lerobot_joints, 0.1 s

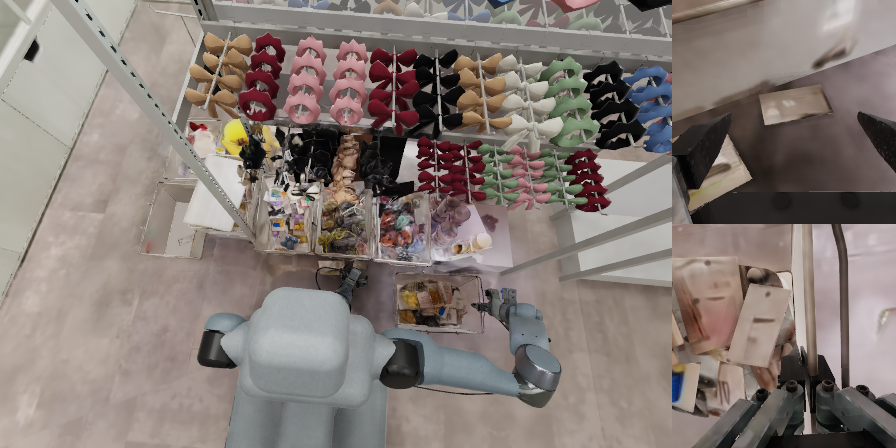R joints -91 7 7 61 72 -20 -39, 219 -661 21, 20 19 -96, 3 -98 -19, 3. L joints 65 -87 29 -72 -24 12 -36, 350 -149 -67, 69 -29 -66, -38 -93 1, 99. Camera 35 -46 1412, 34 1 -94, 9 -100 2
{"right_j1.pos": -90.6, "right_j2.pos": 7.2, "right_j3.pos": 7.4, "right_j4.pos": 60.6, "right_j5.pos": 72.1, "right_j6.pos": -20.2, "right_j7.pos": -39.3, "right_grip.pos": 3, "left_j1.pos": 64.6, "left_j2.pos": -86.8, "left_j3.pos": 29.4, "left_j4.pos": -72.1, "left_j5.pos": -23.9, "left_j6.pos": 11.7, "left_j7.pos": -35.6, "left_grip.pos": 98}

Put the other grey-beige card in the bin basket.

{"right_j1.pos": -90.6, "right_j2.pos": 7.2, "right_j3.pos": 7.4, "right_j4.pos": 60.6, "right_j5.pos": 72.1, "right_j6.pos": -20.2, "right_j7.pos": -39.3, "right_grip.pos": 0, "left_j1.pos": 64.8, "left_j2.pos": -91.4, "left_j3.pos": 28.8, "left_j4.pos": -66.5, "left_j5.pos": -22.9, "left_j6.pos": 8.2, "left_j7.pos": -39.0, "left_grip.pos": 99}
